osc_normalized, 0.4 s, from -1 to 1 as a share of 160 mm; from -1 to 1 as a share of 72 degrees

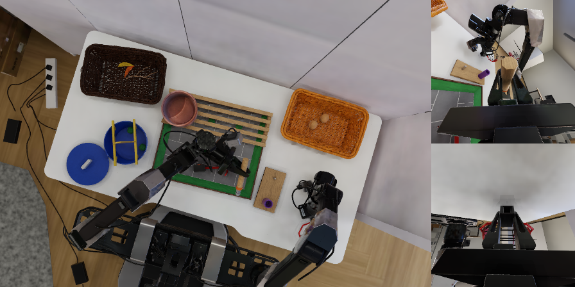R 280 -450 33, -40 -24 -89, 48 -88 2, 25. L 372 -147 225, -29 -95 -7, -59 12 80, 19. Camera 395 -37 1415, 3 1 -100, 27 -96 0

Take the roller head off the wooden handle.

[0.007, -0.003, -0.065, -0.001, -0.002, -0.002, 0.05, 0.000, 0.000, 0.000, 0.000, 0.000, 0.000, 0.99]
